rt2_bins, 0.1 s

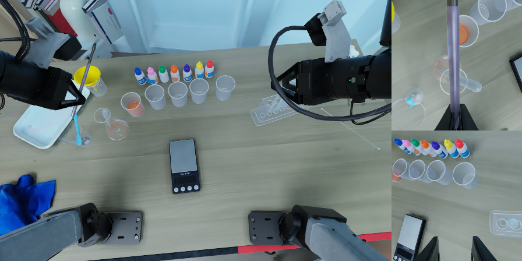R 271 -168 217, 43 50 -76, 36 -86 -36, 28. L 255 237 188, 20 -26 -95, -33 -93 18, 5. Camera 55 -6 553, 34 1 -94, 0 -100 -1

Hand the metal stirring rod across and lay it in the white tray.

0 129 105 124 116 126 135 181 130 148 117 135 134 127 255
